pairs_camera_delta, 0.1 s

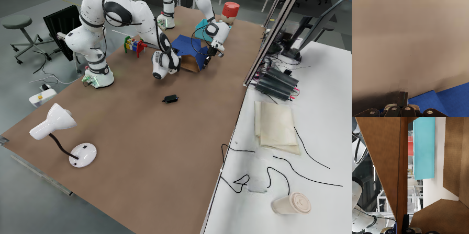R 14 -538 1284, 42 -72 55, -6 58 81, 4. L 239 -428 1360, -41 79 45, -34 33 -88, 0. Camera 858, 6 -58 -81

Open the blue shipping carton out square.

R: position x=+0 y=-7 z=-9 rotation rx=+0.2 ry=+0.0 rz=+0.2 grip=-4 | L: position x=-23 y=-10 z=+7 rotation rx=+2.3 ry=-1.8 rz=+5.0
